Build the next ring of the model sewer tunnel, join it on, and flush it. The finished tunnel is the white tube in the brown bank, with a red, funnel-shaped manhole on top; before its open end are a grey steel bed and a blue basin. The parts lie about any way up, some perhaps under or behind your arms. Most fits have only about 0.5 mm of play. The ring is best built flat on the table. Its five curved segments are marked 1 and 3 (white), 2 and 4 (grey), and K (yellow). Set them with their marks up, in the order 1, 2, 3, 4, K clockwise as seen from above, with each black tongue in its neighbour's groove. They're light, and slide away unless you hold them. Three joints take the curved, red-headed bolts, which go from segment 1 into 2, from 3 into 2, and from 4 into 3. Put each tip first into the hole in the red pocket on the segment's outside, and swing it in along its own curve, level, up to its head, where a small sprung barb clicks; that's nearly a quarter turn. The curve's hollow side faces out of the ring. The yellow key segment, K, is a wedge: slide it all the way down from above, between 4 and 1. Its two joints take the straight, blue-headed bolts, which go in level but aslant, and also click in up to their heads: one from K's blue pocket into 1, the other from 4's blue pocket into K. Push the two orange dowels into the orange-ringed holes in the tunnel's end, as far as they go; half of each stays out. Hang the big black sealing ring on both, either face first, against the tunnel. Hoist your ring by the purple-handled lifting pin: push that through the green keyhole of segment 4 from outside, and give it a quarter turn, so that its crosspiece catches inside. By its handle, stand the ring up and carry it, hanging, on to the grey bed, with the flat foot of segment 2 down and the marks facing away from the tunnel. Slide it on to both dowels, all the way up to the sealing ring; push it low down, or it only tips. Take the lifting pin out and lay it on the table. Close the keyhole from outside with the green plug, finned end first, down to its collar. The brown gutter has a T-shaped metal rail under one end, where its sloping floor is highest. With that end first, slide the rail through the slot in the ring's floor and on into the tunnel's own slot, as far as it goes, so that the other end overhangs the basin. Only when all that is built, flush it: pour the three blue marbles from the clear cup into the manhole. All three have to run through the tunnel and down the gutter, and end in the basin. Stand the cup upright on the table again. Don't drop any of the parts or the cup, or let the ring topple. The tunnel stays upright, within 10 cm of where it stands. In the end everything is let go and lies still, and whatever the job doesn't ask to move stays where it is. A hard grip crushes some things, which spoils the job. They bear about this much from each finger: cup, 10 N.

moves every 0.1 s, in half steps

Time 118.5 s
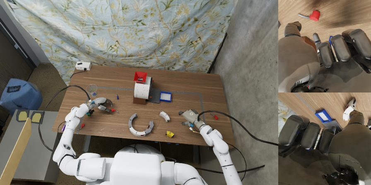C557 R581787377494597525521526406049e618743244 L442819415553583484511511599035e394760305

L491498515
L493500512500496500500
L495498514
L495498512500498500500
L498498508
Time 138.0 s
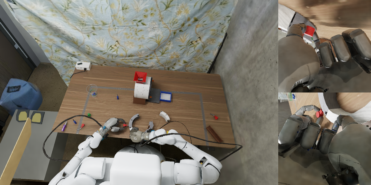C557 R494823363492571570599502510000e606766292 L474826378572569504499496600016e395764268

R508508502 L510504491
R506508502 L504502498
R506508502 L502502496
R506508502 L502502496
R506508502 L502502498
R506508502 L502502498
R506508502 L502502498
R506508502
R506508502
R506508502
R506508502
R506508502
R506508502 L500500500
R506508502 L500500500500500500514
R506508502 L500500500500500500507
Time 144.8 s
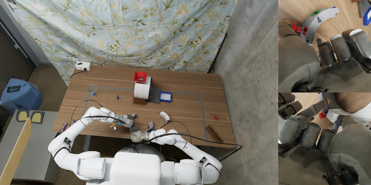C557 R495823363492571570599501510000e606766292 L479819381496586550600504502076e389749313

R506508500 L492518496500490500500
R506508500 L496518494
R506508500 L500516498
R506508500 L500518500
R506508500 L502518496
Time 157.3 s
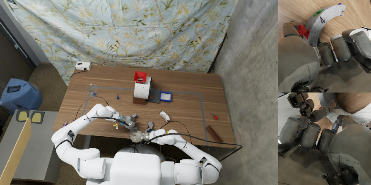C557 R494823362492571570599501510000e606766292 L481824381495585552598515486051e392745324

R502502500
R500500500
R502492498 Le496488506
R502484496 Le494486506
R503458490
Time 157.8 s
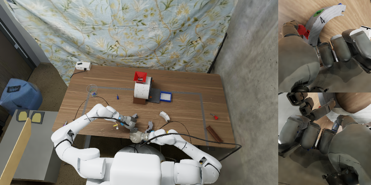C557 R495822361493572569599500510000e606766292 L481824380495586551598514486051e392744324

R503434486500500500500 L494500502
R516444499490508505514 L496500502
R531466514480516507509 L496500502
R546486529476522505513
R546494531474522505508
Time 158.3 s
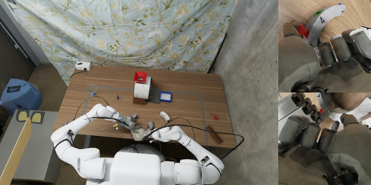C557 R499814359496581558600504502010e608764293 L481824380495586551598514486051e391743324

R546496531474522505513
R546494531474522505509
R546492533474524505513 L500500502500500500514
R546492533472524506510
R546494533472522506513 L500488502500500500519
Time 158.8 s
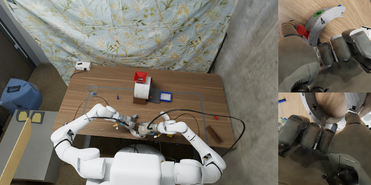C557 R510815362500595532598507480032e610761295 L481824380495586551598514486058e391743325

R548494535474522505509 L500476500500500500508e492480506
R548494533474522505513 L506462496500502498505e492476508
R546494531474524505510 L512454493500502498500
R544494534474522505514 L533464474494504494479
R542494530476520505510 L548476463492506492479
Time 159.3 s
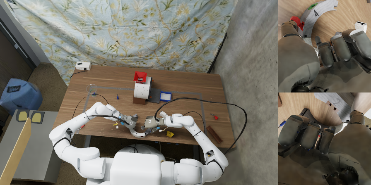C557 R521815367498600507592505461052e613758297 L484817377497587548598512484050e391740326

R531494524484514503505 L542488470494504494491
R515496515494508500500 L546492463494504494479
R503494512 L552496457492506492477
R496492508 L557496451489508491492
R496492506 L538500466492504494500e509502510
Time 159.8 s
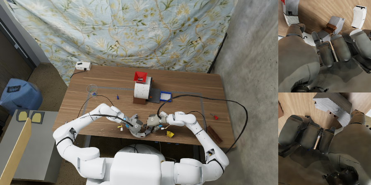C557 R524816368498600501590502457054e613757298 L494815369504590543598506480021e394743328

R496490508 L530500472494504496478e507500510
R496490508 L527498476496504496478
R498492506 L529496476496504494500
R498494502 L525498479496502496500
R498496502 L521500481496502496500
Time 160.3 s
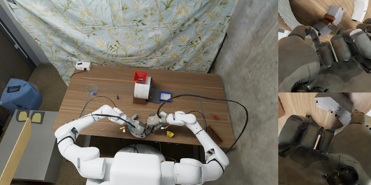C557 R524815369498600502590503456054e613756299 L501815363507592539598502478000e395743330

L519500483
L517500485496502498500
L517498483
L515498485496502496500
L513498489
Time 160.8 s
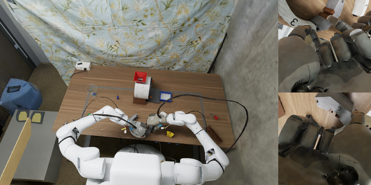C557 R524815369497600502590503456054e613756299 L504814360509592537597500477000e397745330

L510500493
L506502496
L504500496
L504500496
L504500496
L504500496
L504500496
hold
R500510500500498502500 L506508494
R498520502 L508518492
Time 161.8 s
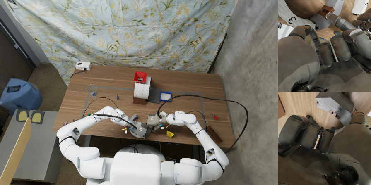C557 R524816370497600502590504457054e613757299 L505815359510592537597499477000e397746330

R498530500500496500500 L506528492498500502500
R496532498 L502530494
R496528496498496500500 L502526498
R496516496 L500516498
R498514496 L498510498
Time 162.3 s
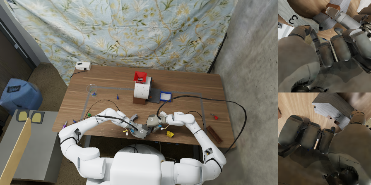C557 R523821370497600502591504458054e611759300 L506821358509593536597499477000e399748329

R498514498 L496510500
R500518496 L494512500
R498516494 L494510500
R498516494 L492510498
R498518492 L488512499
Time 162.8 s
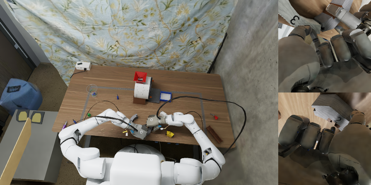C557 R523824371497600503591504458054e610760300 L506822358510593536597499477000e399749329

R500514492 L490510499
R500510492 L492506500
R500506492 L492506500
R498506492 L492506500
R498504492 L492506500
R500504492 L492506500
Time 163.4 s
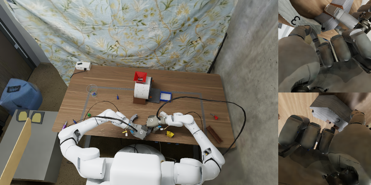C557 R523825371497600502591504458054e610760300 L506823358510593536597498477000e398749328

R500504494 L492506500
R500502496 L494506500
L494504500
L494504500
L494504500
L494506500
L494506500
L494504500
L494504500
R500500500500500500460 L494506500
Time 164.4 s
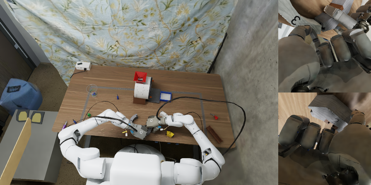C557 R523826370497600502591504459044e610760300 L505823357510593536597498477000e398749328

R500500500500500500460 L494506500
R500500500500500500468 L494504500
R500500500500500500472 L494504500
R500500500500500500472 L494504500
R500500500500500500472 L494504500
L494504500
L494504502
L496504502
L496504500
L494504500
L494504502
L496504502
L496504500
L494504500
L494504502
L496504502
L496504500
L496504500
R500500500500502500490 L496504502
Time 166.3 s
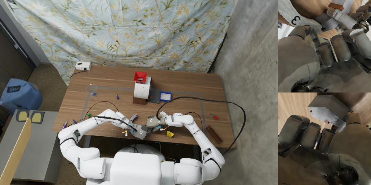C557 R523826370497600502591504459033e610760300 L505823357510593536597498477000e398749328

R502500498500504500490 L496504502
R504500496500508500490 L496504500
R506500496500510500490 L496504500
R506500494500512500490 L496504502
R506500494500512500490 L496504502
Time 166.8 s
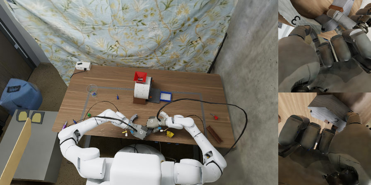C557 R524826369497600502588504453033e611760295 L505823357510593536597498477000e398749328

R504498494500512500490 L496504500
R504498494500512500490 L494504500
R504498492500512500490 L494504500
R506498492500512500490 L496504502
R504498496500506500490 L496504502
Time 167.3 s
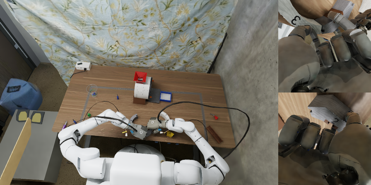C557 R525826367497600502583503445033e613760289 L505823357510593536597498477000e398749328

L496504500
L496504500
L496504502
L496504500
L496504500
L496504502
L496504502
L496504500
L496504500
L496504500
L496504500
L496504502
R498500500 L496504502
R498500502 L496504500
R496500500 L496504500
R494502500 L496504500
R494500500 L496504500
R494500500 L496504500
R496500500 L496504500
R496500500 L496504500
R496500498 L496504500
R496500498 L496504500
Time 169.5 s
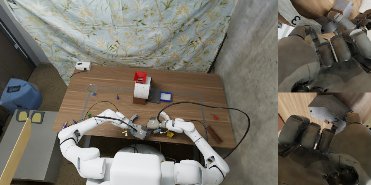C557 R524826367497600502583503444033e613760289 L505823357510593536597498477000e398749328

L496504500
L496504500
L496504500
L496504500
L496504500
L496504500
L496504500
L496504500
L496504500
L496504500
L496504500
L496504500
L496504500
L496504500
L496504500
L496504500
R498500500 L496504500
R496502500 L496504500
R496502498 L496504500
L496504500
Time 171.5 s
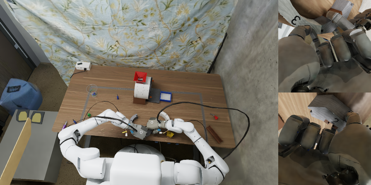C557 R523826367497600502583504445033e612761289 L505823357510593536597498477000e398748328

L496504500
L496504500
L496504500
L496504500
L496504500
L496504500
L496504500
L496504500
L496504500
L496504500
L496504500
L496504500
L496504500
L496502500
L498500500
L500498500
L500486498
L500474498
L496450498502498500500
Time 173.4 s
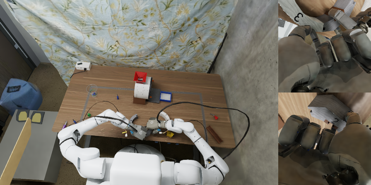C557 R523826367497600502583504445033e612761289 L504822356508593535597500477000e398748328

L492428500504492498500
L475446511506478496514
L457474520506468496506
L443496515502462498500
L444498509502462498500
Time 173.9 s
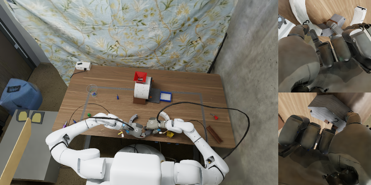C557 R523826367497600502583504445033e612761289 L496813358502592538600499497004e387740319

L444498509502462498505
L446498507502462496506
L444500509502460496505
L446500505500460498500
L446500505500462498500e477448451
